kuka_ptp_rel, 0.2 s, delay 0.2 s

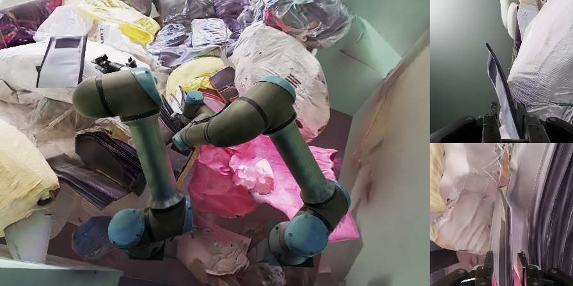R joints -42 -139 -94 -34 113 164, 470 200 59, -25 30 -92, 86 -37 -36, 33. L joints -72 -135 -99 -315 134 271, 684 558 392, 46 88 -11, -15 -5 -99, 27. Camera -113 -13 1144, 48 3 -88, 4 -100 -1

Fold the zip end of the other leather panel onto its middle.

R: PTP_REL {A1 -0.10, A2 0.17, A3 -0.02, A4 -0.61, A5 1.41, A6 -0.58}
R: GRIP(0.0)
L: PTP_REL {A1 -0.15, A2 0.09, A3 0.12, A4 -0.21, A5 0.14, A6 -0.03}
